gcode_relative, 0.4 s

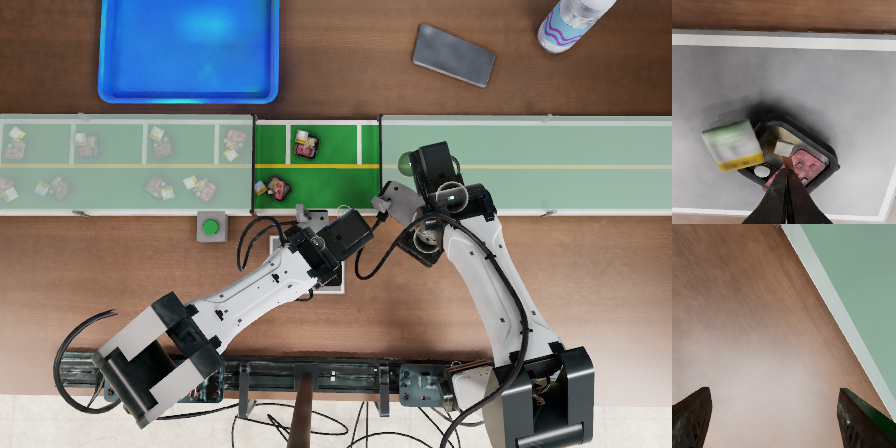R 257 -183 91, -1 -1 -100, 84 -55 0, 60. L 196 8 26, -2 2 -100, 3 -100 -2, 0. Camera 157 -17 998, 12 -2 -99, 2 -100 2

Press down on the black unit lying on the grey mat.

T1 G91 G1 X0.0 Y0.0 Z0.0 A0.0 B0.0 C0.0 S60.2
T2 G91 G1 X8.3 Y26.5 Z45.0 A-1.2 B-1.4 C-0.5 S0.0
